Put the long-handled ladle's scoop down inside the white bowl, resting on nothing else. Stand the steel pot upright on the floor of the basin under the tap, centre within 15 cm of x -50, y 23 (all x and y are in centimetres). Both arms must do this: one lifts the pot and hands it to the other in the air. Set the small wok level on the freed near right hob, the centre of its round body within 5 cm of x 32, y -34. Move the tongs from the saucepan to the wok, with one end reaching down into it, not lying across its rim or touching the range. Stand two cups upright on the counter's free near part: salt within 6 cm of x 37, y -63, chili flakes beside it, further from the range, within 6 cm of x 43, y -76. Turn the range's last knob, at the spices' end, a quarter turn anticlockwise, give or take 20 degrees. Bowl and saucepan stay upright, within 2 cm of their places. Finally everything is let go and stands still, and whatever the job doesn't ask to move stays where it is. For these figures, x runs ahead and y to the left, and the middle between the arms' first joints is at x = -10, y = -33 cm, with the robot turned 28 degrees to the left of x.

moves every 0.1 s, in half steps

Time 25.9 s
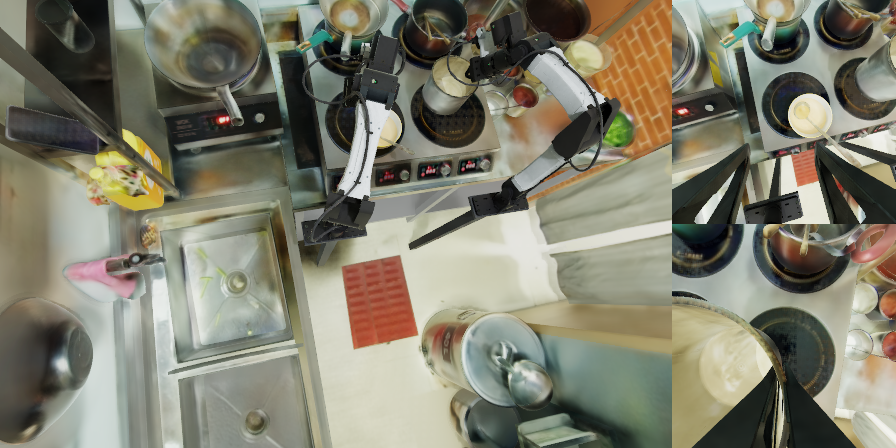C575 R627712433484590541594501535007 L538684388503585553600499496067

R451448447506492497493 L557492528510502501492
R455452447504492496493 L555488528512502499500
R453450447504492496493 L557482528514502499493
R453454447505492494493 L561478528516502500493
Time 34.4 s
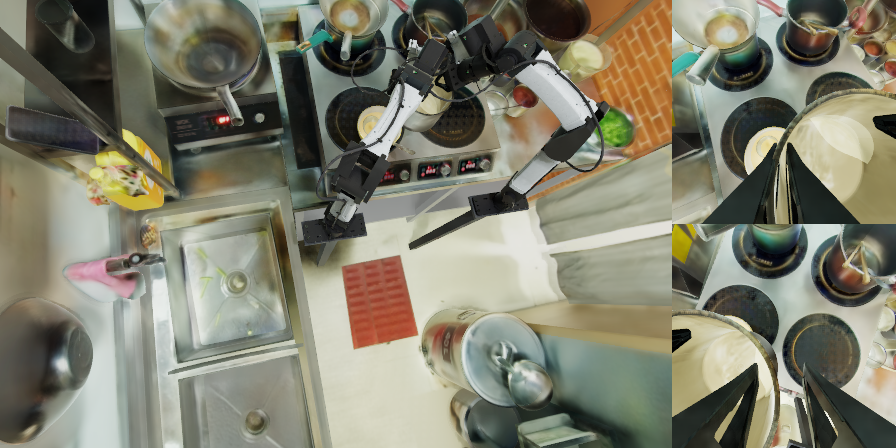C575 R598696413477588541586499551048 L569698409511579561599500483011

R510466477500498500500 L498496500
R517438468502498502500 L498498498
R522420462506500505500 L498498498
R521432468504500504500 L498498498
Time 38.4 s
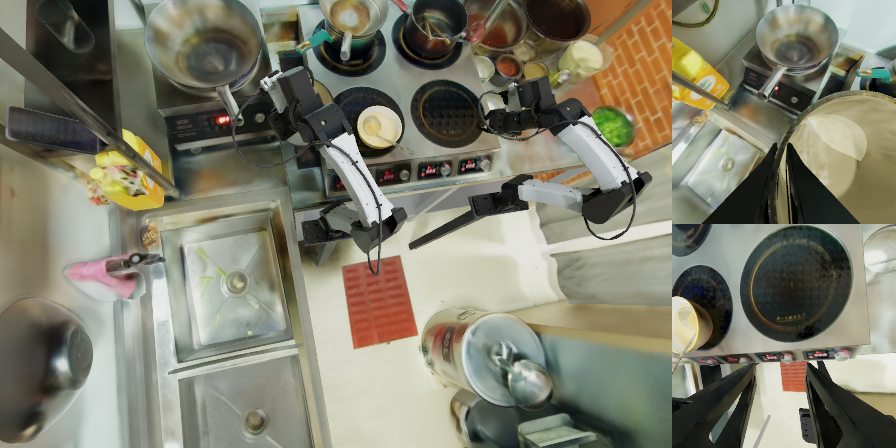C575 R642719390473589537596526506052 L479683368453574548572501569011

R507510493501500512500 L467542467489492491490
R507512495501500512500 L465544464491492489490
R515522491499502512500 L449546451491484489490
R507512493501498512500 L463540466493490491490
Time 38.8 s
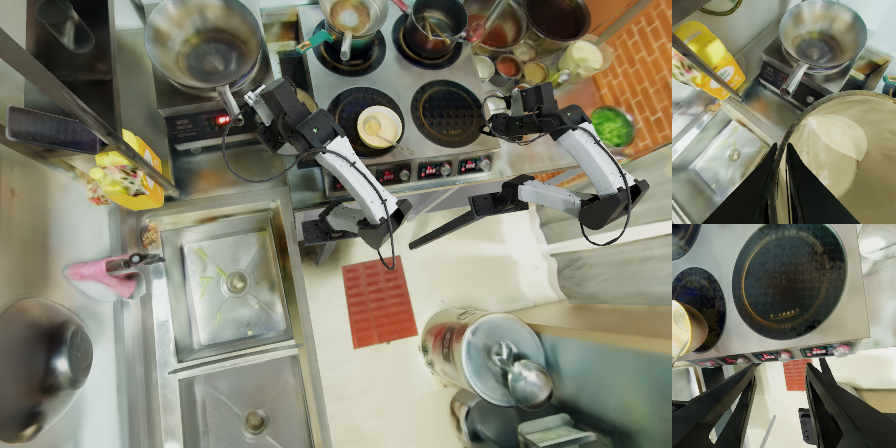C575 R645723389473589536596529501052 L471686359448576540563502577011

R507510493501498512500 L469540471495492491490
R507512493501498512500 L465542466497490490490
R515520491499500512500 L451544451499484490490
R507514493501498510500 L463540468497490492490
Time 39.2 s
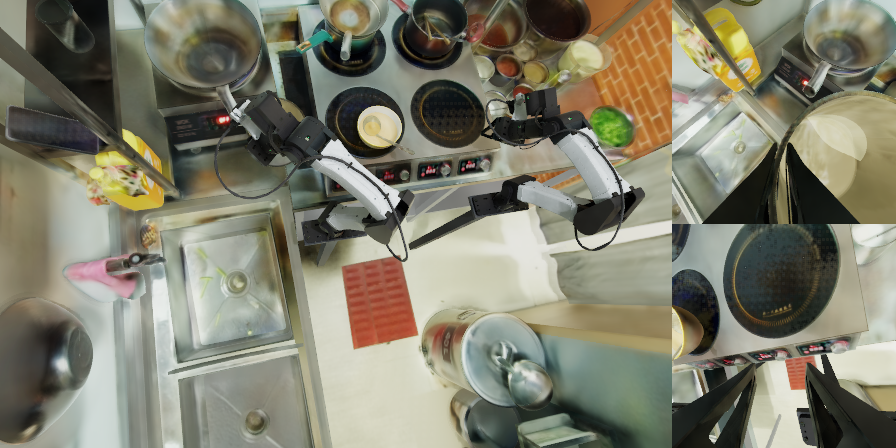C575 R649726388472589536595531496052 L464688350444576533553502585011

R505512492501496510500 L469542471499494492490
R507514493503496512500 L467546467501494492490
R513520491501500512500 L457554447501486492490
R507512493501498512500 L469546465499492492490
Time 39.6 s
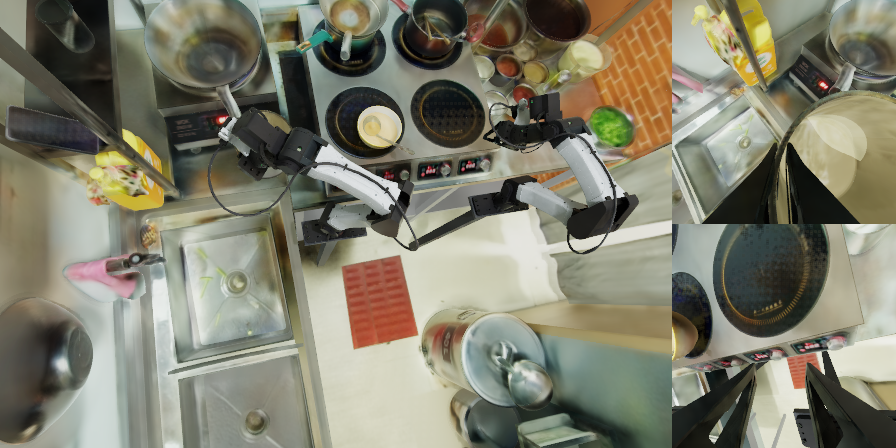C575 R653730386471589535594534491052 L458692341441577526543502590011

R503512494503496512500 L473544469501494494490
R507514493503496512500 L471546465503494494490
R513522489501498512500 L463558448503488492490
R503512492501496510500 L473550465501494492490
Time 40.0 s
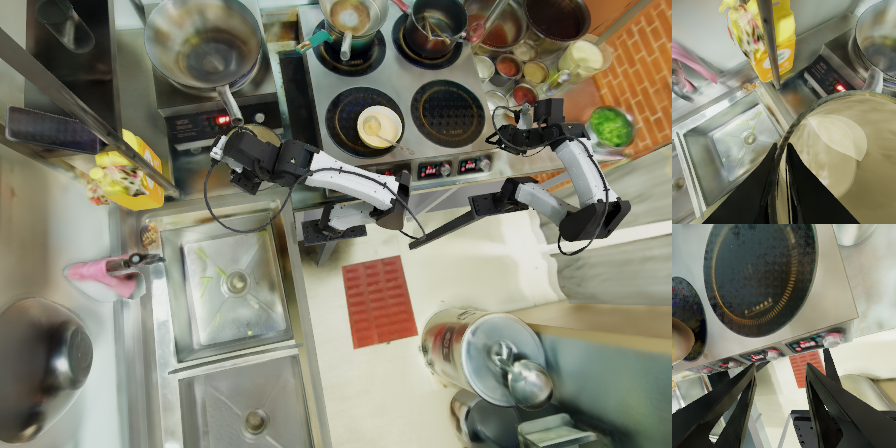C575 R656733385471589535592536486052 L454696331439577519532503595011

R501512492501494510500 L477550468503496492490
R505514490501496512500 L476554463503494492490
R513522489501498512500 L471566447503488490490
R505514490503496510500 L478556464503494492490
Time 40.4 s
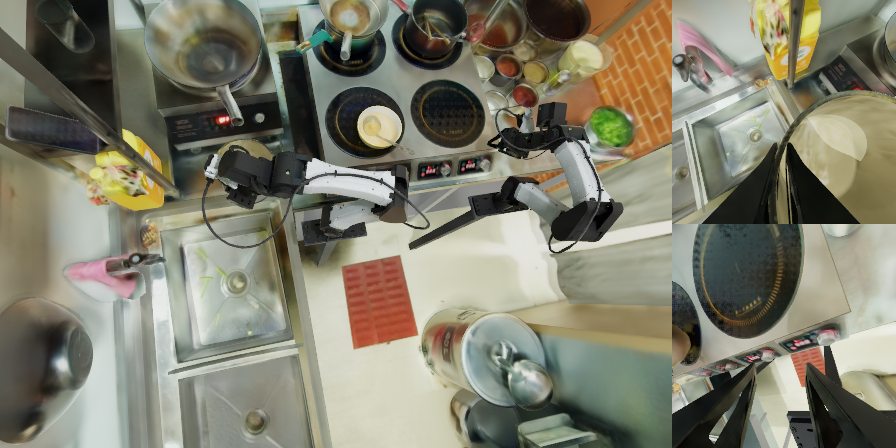C575 R660737384470589534591538481052 L450700322437576512523503597011

R501514490503494512500 L477558466505496492490
R505514490503494512500 L476564463505496492490
R513522489501498512500 L473574447505492490490
R503514490503494510500 L479564466505496490490
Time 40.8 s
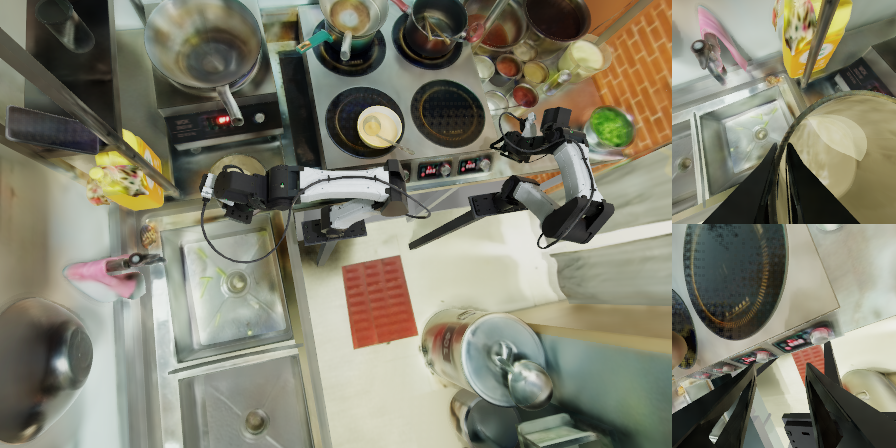C575 R664740382469589535589540477052 L447705313436576506513503599011

R499514490503494512500 L479564468505498490490
R503516490503496512500 L480566464507498493490
R509522489501498514500 L479578448507492493490
R503514492501494512500 L486570464507496493490
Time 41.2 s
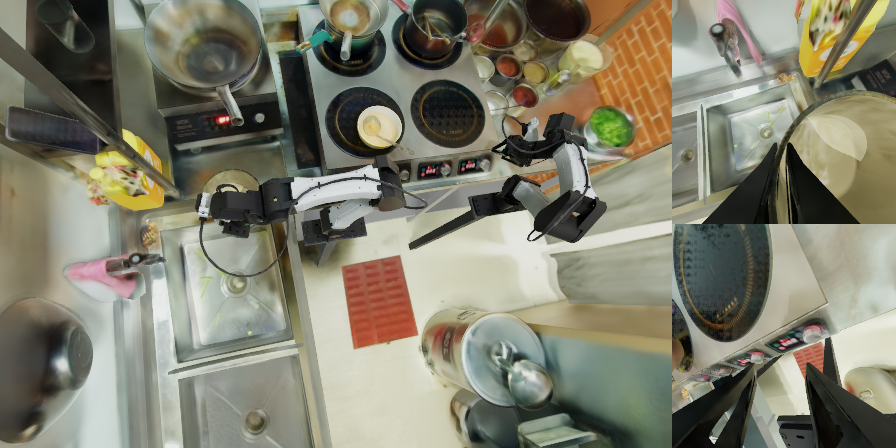C575 R667743381469588535587541473052 L445711303436577500505503600011

R501514492503494512500 L487570469507498493490
R503516492503496512500 L486568464507498495490
R509522489503498512500 L483580448507494495490
R501516494503496512500 L487572467507498493490
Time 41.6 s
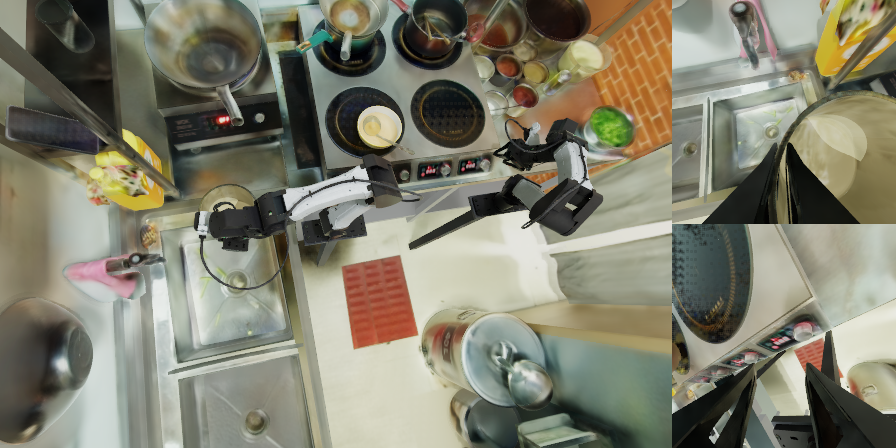C575 R670747379468589533585543468052 L443718294436577495497504600011

R502514496505494511505 L491574471507500493490
R504514498507496511505 L491572467509500495490
R513520495507500513500 L493584451509496495490
R504514498507498511500 L495574467509500495490
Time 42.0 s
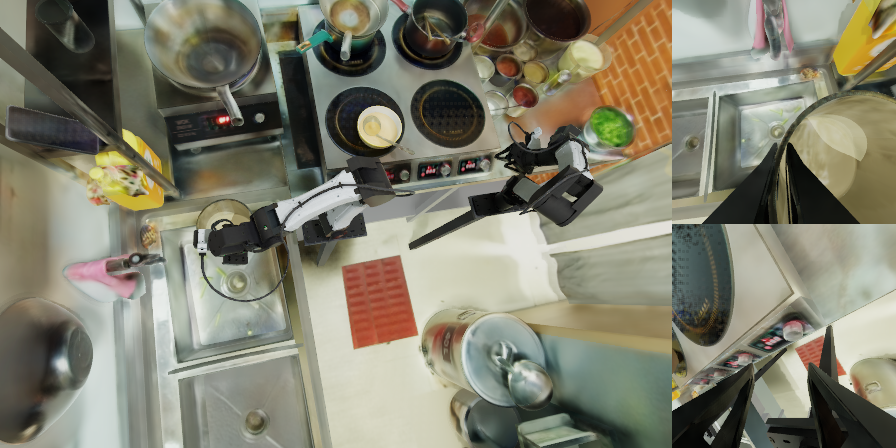C575 R674751377466589532582544464057 L442725285437577491490504599011

R498510500509494511500 L497576474509502495490
R496504504509494509500 L494570475508504497490
R498504502509496509500 L497574470508502497490
R496504502507496509500 L501574474509500495490
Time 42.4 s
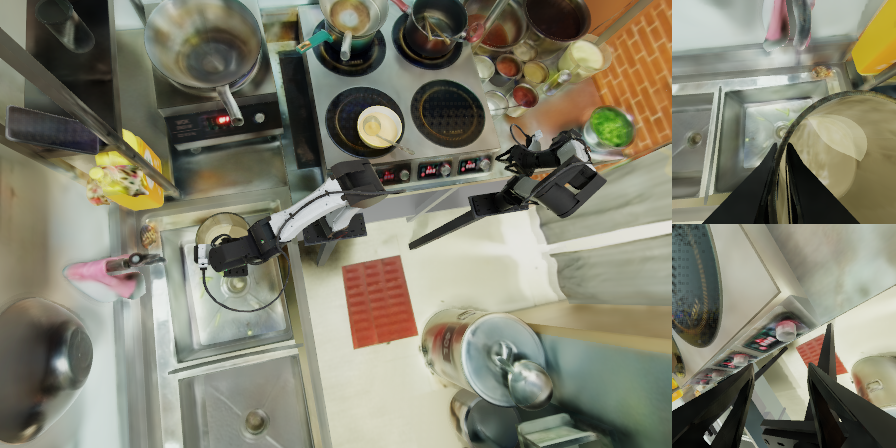C575 R676753377465588531581545463057 L441732278437577487485504599011

R492502501507496509500 L503562492511504495490
R492502503507496511500 L500554498510506497490
R494502501507498511500 L502552500510506497490
R492502501507498511500 L504556500511506495490
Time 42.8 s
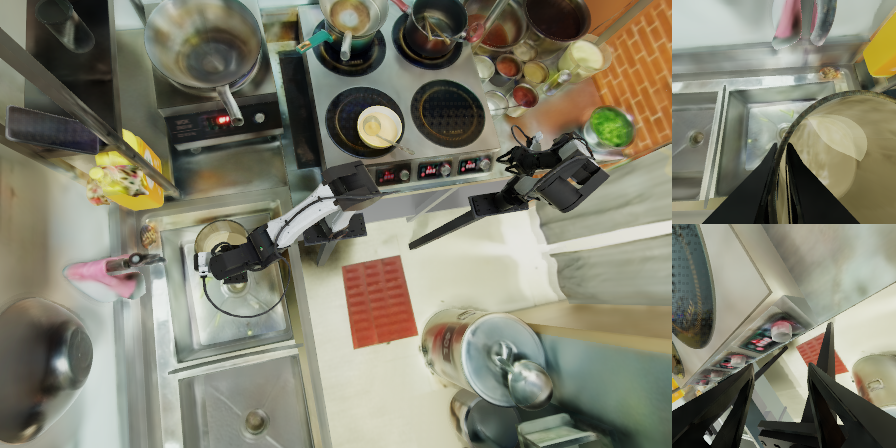C575 R677754376465588531581545462057 L440735273437576485482505598011

R492500501509498509500 L508556505511506493490
R490500503509498509500 L507556507513508493490
R490500503507498511500 L509554509513508493490
R490500503507498511500 L509554509513506493490
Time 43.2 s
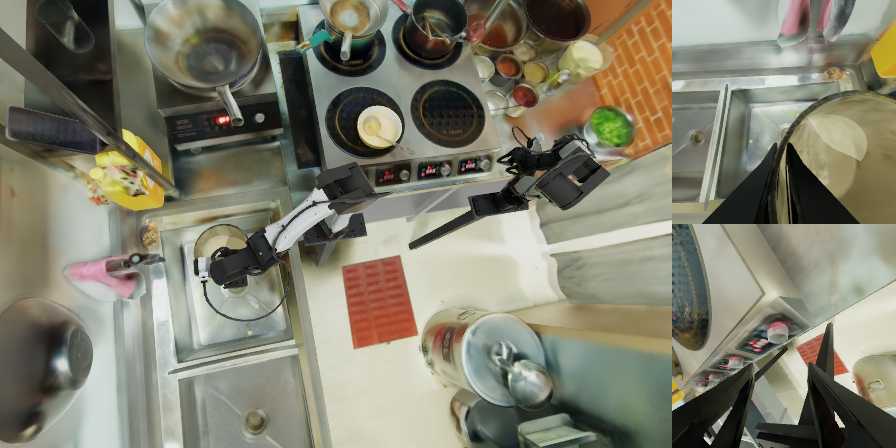C575 R678755376465588531580546461057 L439737271437576484480505598011

R490500503507498511500 L511554511513506491490
R487496505509498509500 L511550515513508491490
R485494505509496509500 L512548519513508491490
R483494504509496509500 L512544521513508493490
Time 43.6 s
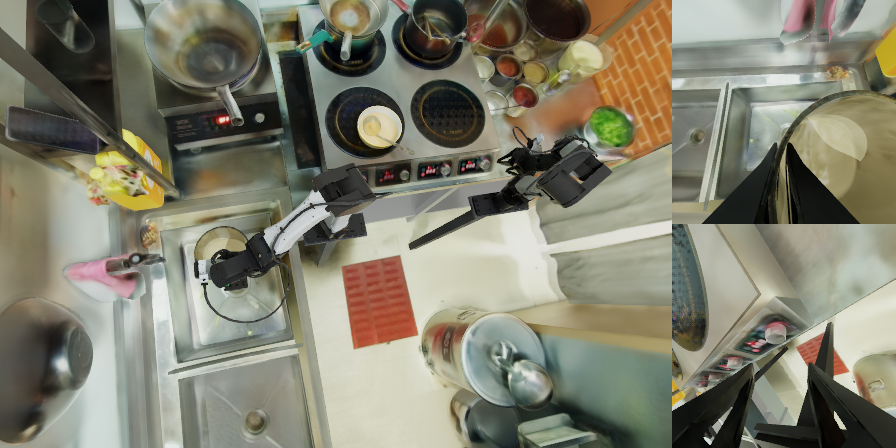C575 R679756376465588531580546461057 L439738270437576483480505598011

R483494504509496509500 L510542521513510493490
R483494504507498509500 L512542523513510493490
R486494503507498509500 L512544523513510491490
R492494503505498507500 L512540521511508493490
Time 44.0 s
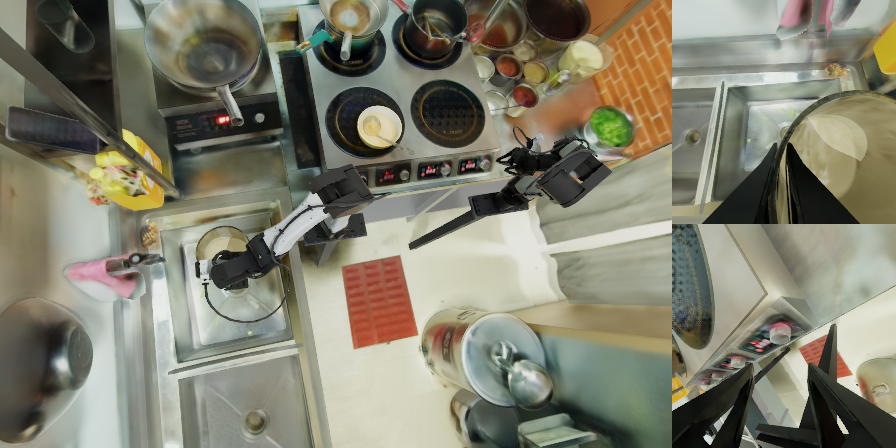C575 R677755376462586534579549463057 L440741271438577487482502598011

R494496499 L508526517509506495490
R494498497 L505510509
R496500498
hold
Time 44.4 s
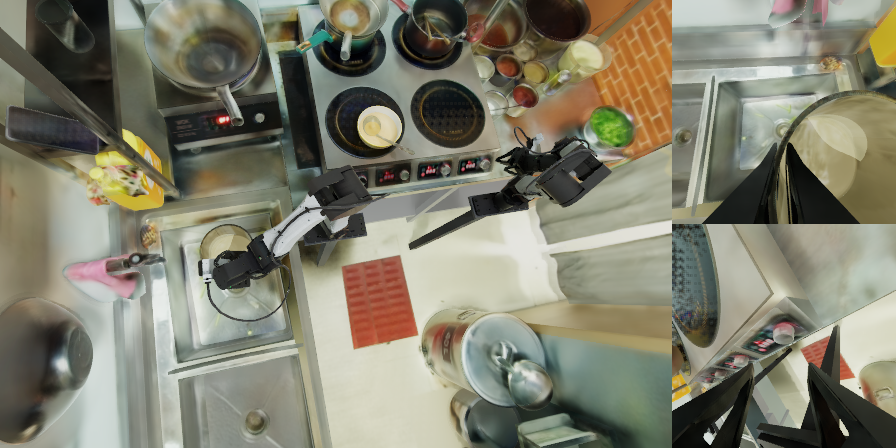C575 R677755377460585534579551465057 L441743272438578490484500599011

hold
hold
R494514503 L491526489
R489528507 L484552480502498500490
R491526507 L484550480
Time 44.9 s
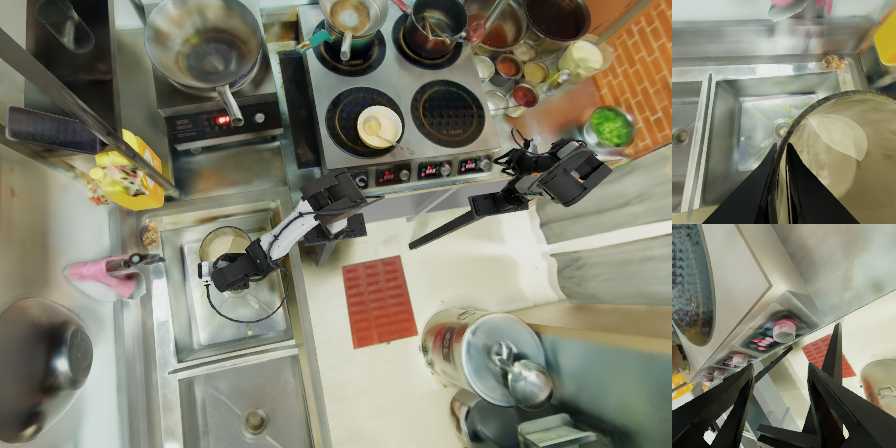C575 R675757376459585532578551464057 L440748271440579491484498599011

R499524514 L484556478
R504522521503504494500 L478556476497498506490
R500524520503504494500 L473562471497498508490
R498524520502504496500 L475574471497498508490
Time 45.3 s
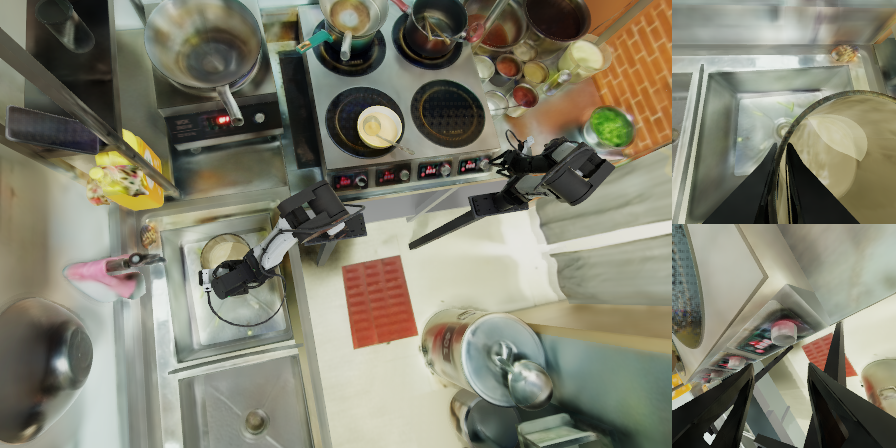C575 R673761377458585532578551464057 L438760268440580492482497598011

R502524520505506494500 L477576474497500508490
R504522521505504494500 L476564477497500510490
R504522522505504494500 L476564477497500510490
R504520524505504494500 L476564479497500510490
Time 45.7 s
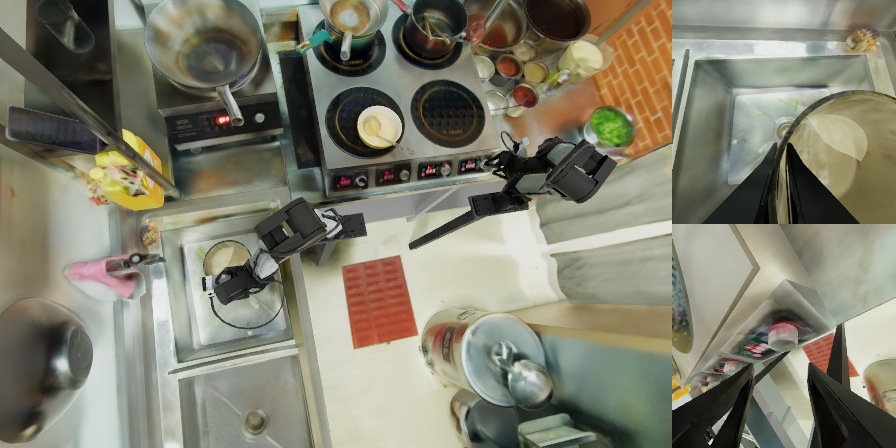C575 R671765377458585531578551464057 L436773265440580492482496598011

R504518522505504494500 L476558481497502510490
R504516521505504494500 L476560481495502510490
R504516521505504494500 L474560479495500510490
R504514519505504494500 L474548481493500511490
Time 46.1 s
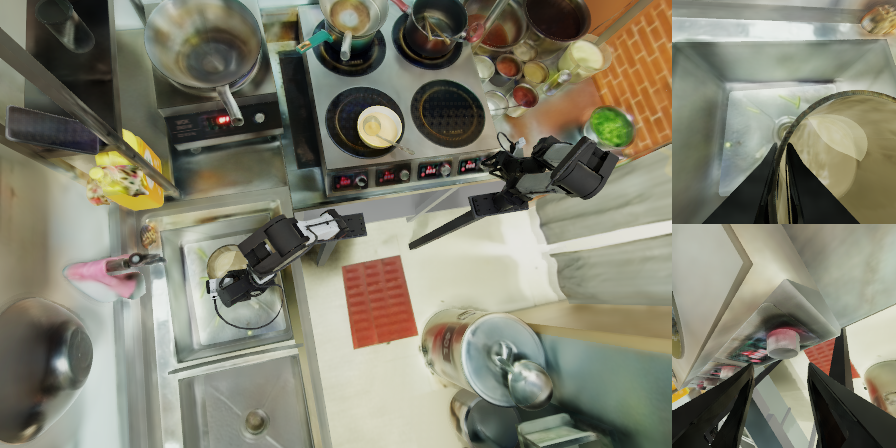C575 R670768379458585531578551464057 L435786264440580493482495598011

R506514519505504494500 L480554484495500510490
R506512519505504494500 L483562488495500508490
R506510517503504494500 L483552488495500508490
R506510517503502494500 L489558491497500506490
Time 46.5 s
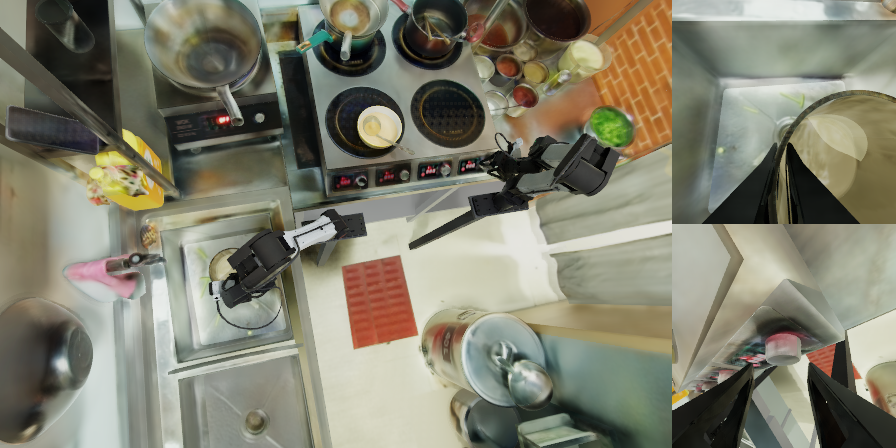C575 R669769380458585532578551464057 L434797263439579493482495598011

R506510517503502494500 L491562493497500506490
R507510513503502494500 L489552493495500506490
R509508511503502494500 L492562495
R511504511503504494500 L496566498
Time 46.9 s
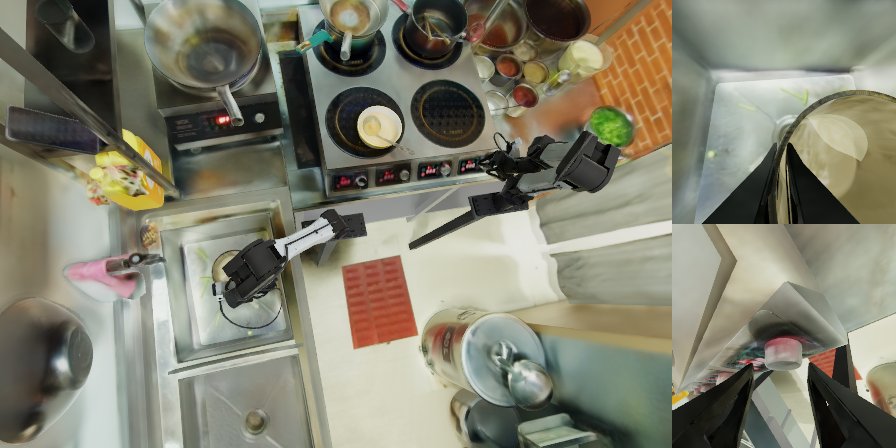C575 R669770380458585532578552464057 L433808263438578492482496598011

R509504511503502494500 L492556495
R509502509503502494479 L496562498
R509502509503502494479 L498566500
R508502505502502496475 L496558498
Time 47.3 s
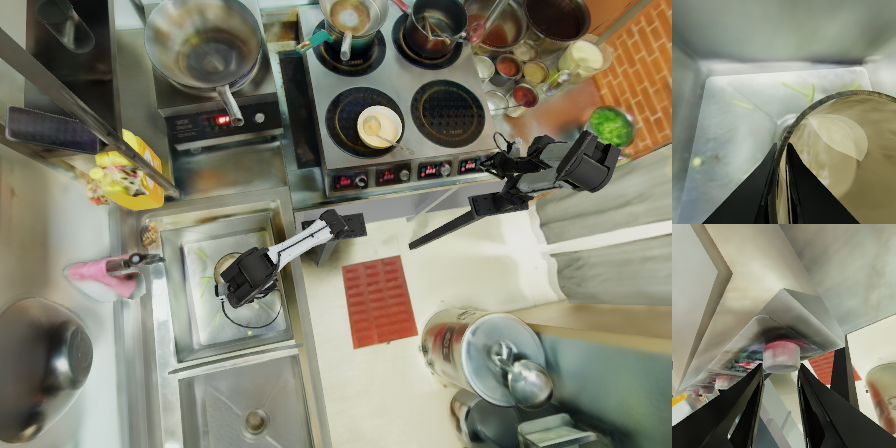C575 R669771381460586532578550463035 L433818262438578492482496598011

R505502507502502496485 L502544502
R501498506502500498489 L504528502
R501498506502500498490 L500520500
R501498506504498498490 L498514500
